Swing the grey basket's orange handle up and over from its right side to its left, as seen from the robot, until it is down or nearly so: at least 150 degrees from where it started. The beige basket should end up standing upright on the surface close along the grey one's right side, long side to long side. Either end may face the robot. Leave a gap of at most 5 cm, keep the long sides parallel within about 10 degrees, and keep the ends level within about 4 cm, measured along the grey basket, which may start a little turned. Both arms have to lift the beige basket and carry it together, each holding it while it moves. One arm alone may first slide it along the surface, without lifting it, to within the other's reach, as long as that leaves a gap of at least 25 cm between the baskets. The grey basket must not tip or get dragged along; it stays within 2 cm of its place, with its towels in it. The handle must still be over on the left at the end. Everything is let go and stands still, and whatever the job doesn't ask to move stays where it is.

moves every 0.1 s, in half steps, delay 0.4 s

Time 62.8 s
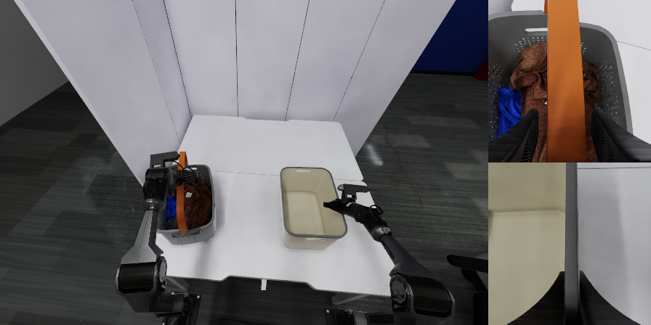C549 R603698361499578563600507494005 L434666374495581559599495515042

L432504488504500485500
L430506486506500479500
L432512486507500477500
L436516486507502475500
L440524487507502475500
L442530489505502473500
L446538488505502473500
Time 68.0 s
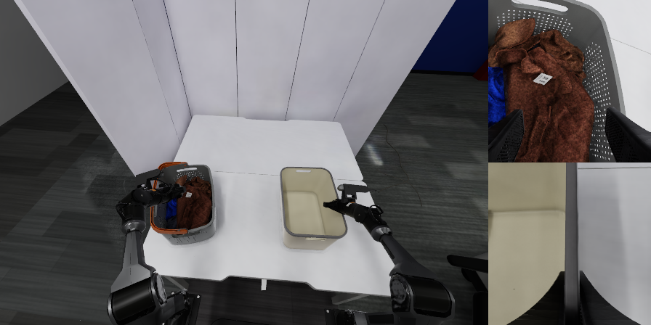C549 R603698361499578563600506494005 L429672362518575564595470509065

L577494507509502509500
L577494507509502509500
L578492509509502509500
L578492509511502507500
L580494513511502507500
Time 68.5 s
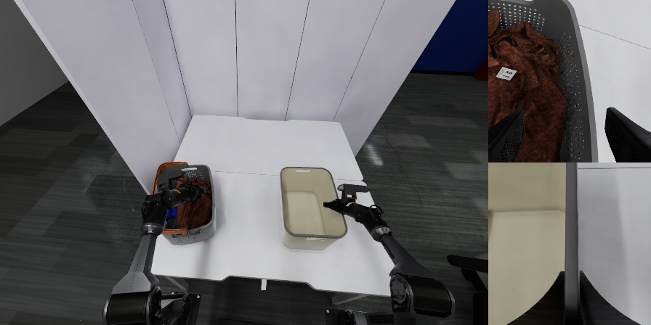C549 R603698361499578563600506494005 L449674362516576564596474506065

L582494514511502507500
L584494514509502507500
L585490516511502507500
L584490514511502505500
L584492512509504505500
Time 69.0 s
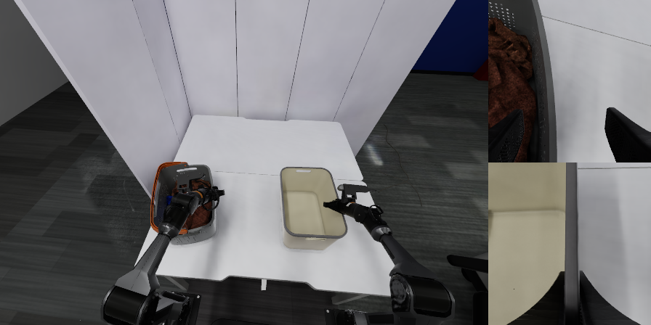C549 R603698361499578563600506494005 L464675362514575565598478504065

L584494510507504505500
L586494508507504507500
L586494508509504507500
L586494508509504507500
L586492510509504505500
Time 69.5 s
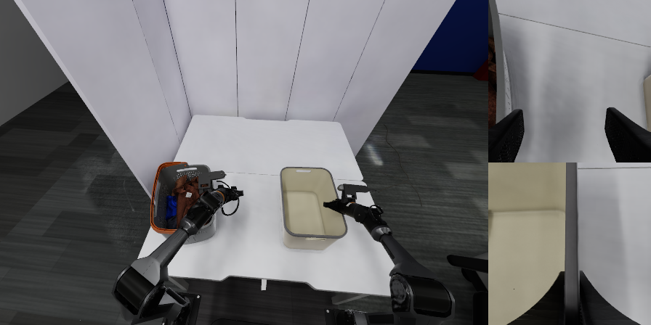C549 R603698361499578563600506494005 L483675364512574566598483501065

L586492508509504505500
L588492508509504505500
L587494506507504505500
L587494506507504505500
L585494506507506505500
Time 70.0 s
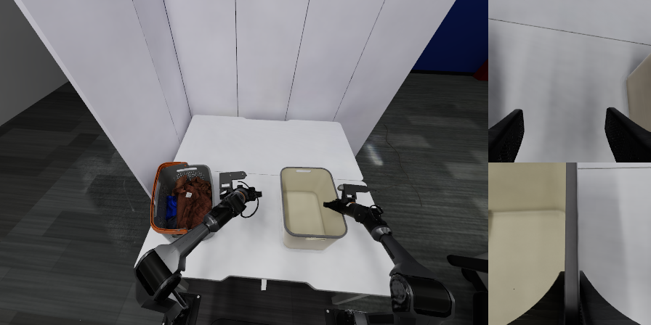C549 R603698361499578563600506494005 L501677365511573568599487498065

L585492506509506505500
L587492506509506505500
L587492506509504505500
L587492506509504505500
L585494506509504507500
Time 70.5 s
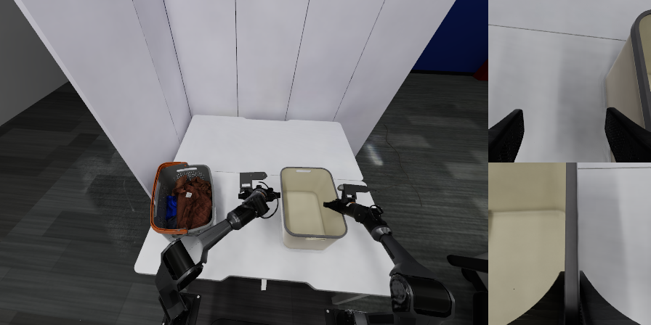C549 R603698361499578563600506494005 L519678366510572568599491495065

L585494504509504507500
L567510502507504505500
L548526500505504505500
L525536503504504503500
L512536503504502502500
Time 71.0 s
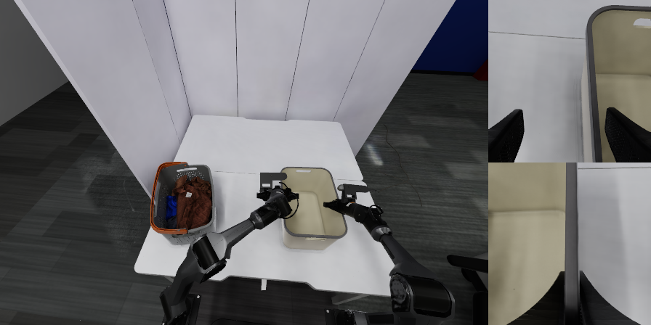C549 R603698361499578563600506494005 L537679367509571569600494493065

L508528503506502499500
L509512505508502497500
L511506505508504497500
L510504503508504497500
L508504503506504497500
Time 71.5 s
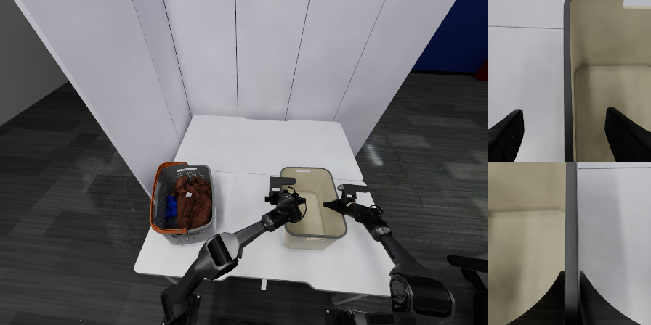C549 R603698361499578563600506494005 L544687366508572569600497492065

L508504503506502497500
L508502503506502497500
L506504503506502497500
L506504503506504499500
L506500503508504499500
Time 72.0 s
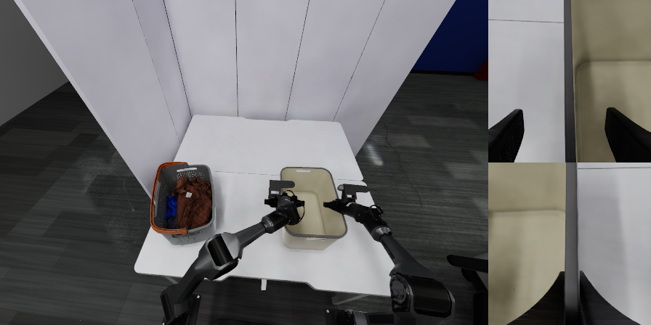C549 R603698361499578563600506494005 L544693366507573568600497492065

L509492505508504499500
L509488505508504497500
L508486503506504497500
L508486503506504497500
L506486503506502497500
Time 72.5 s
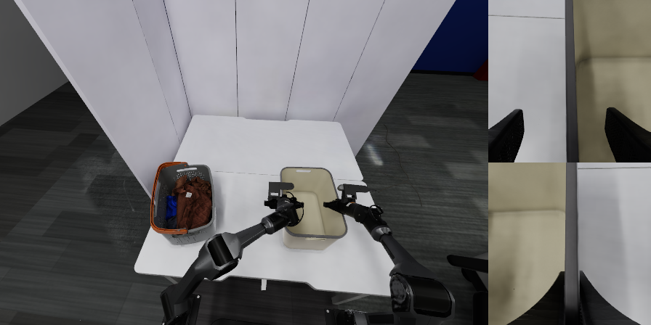C549 R603698361499578563600506494005 L543695366507573568600498492065

L506486503506502499500
L504490502
L504492500
L504494498
L504494498
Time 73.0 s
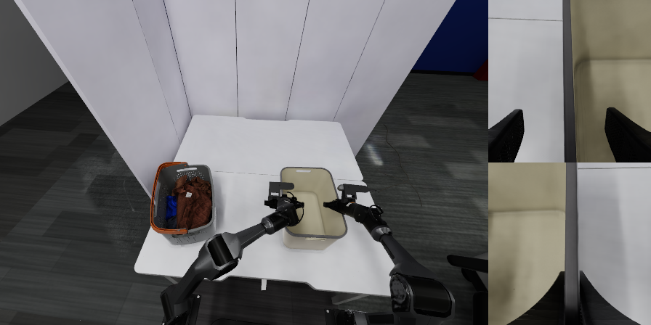C549 R603698361499578563600506494005 L544695367508572569600497491065

L502496500
hold
hold
hold
hold
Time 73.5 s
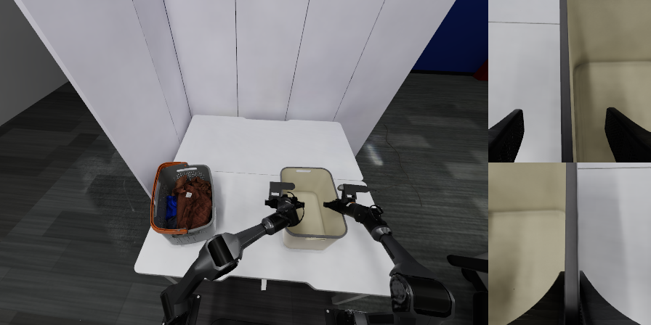C549 R603698361499578563600506494005 L544695367508571570600498490066

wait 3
L500500500500500500460
L500500500500498500460
L500500500500498500460
L500502498500498500468
L498506498498498500481
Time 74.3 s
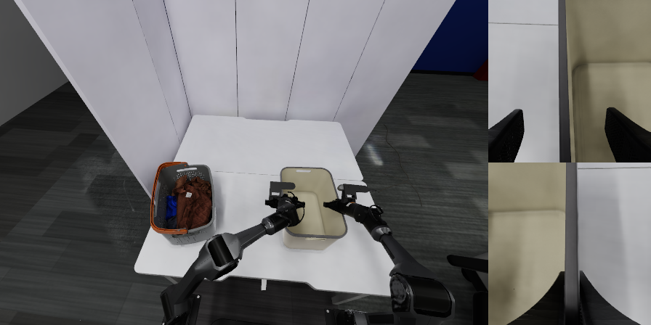C549 R603698361499578563600506494005 L545694367509571570599497490066

L502506498498500500493
L502506498500500502493
L502506498500502502493
L502506498
L502504498
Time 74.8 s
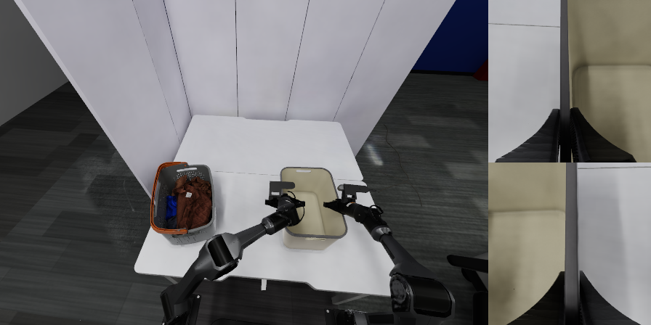C549 R603698361499578563600507494005 L545693367509570571600496492008

L502504498
L502504498
L502504498
L502504498
L502504498
hold
L500504498
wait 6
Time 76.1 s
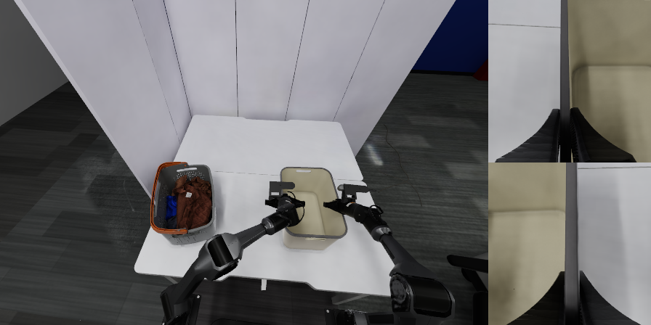C549 R603698361499578563600507494005 L545693367509570571600496492008

R493470505 L492476501498500500493
R485440508500498500496 L484450502
R469422514500496500496 L468430506498498502493
R454412520 L455416511
R437430526504496502496 L437432516504498503493
R425450529504496502496 L425452517504498503493
R419470532504494502496 L420472518502496502493
R417480534504494502496 L418480522502496502493
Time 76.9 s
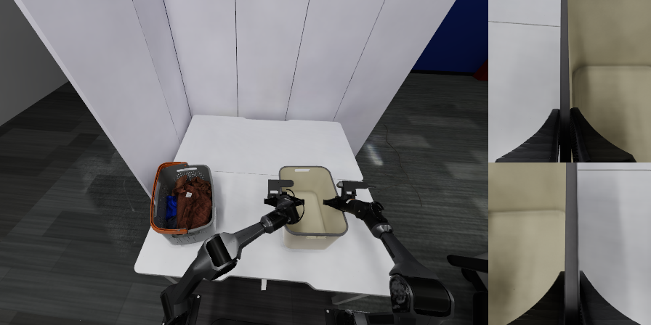C549 R602694361498579561600505496005 L543690367508572569600495494008

R418482536504494502496 L420482522504496502493
R418480538504494500496 L420482522504496500493
R418478538506494499496 L418480522506496499493
R420478538506494499496 L420478524506496499493
R420478538506494501496 L420476524506496499493
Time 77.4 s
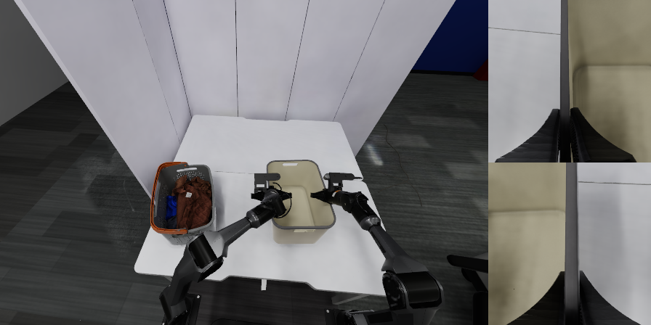C549 R588687366495579561600506500005 L528683369504572569600496498008

R420478538506494501496 L420476524506496499493
R418480536506496499496 L418474522506496501493
R420478536506496499496 L420474522506496499493
R420478536506496499496 L420474522506496499493
R422482536504494500496 L422474521506496499493
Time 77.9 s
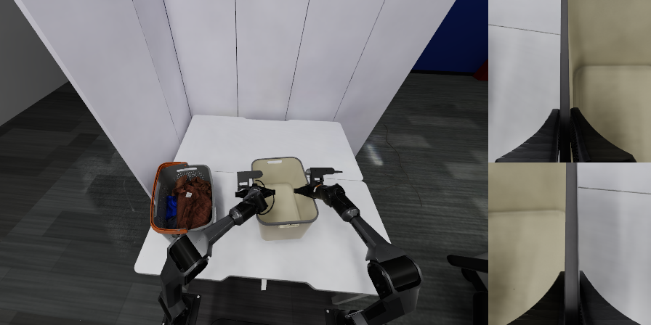C549 R571688373493580560600506505005 L512684372501572569600496503008

R422484536504494500496 L422476521
R421486534504496500496 L422476519504496500493
R421484534504496500496 L422476519
R424482535506496499496 L424474519506496499493
R429490533506496499496 L430482518506498499493
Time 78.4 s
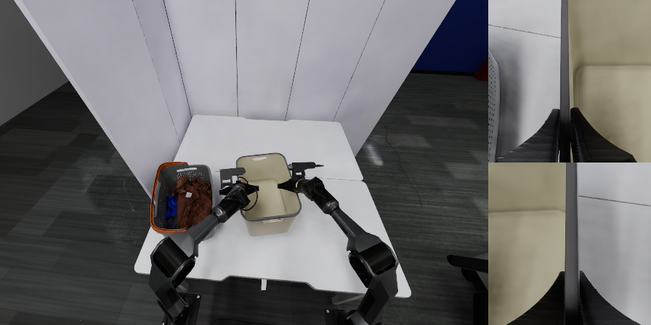C549 R552688380489579560599506511005 L493684376496572569599496509008

R437498530506496499496 L438488518506498497493
R462496521 L463486512
R478506517 L477496509506500497493
R488512516506500497496 L487502508508500497493
R488516516506500497496 L487506510508500497493
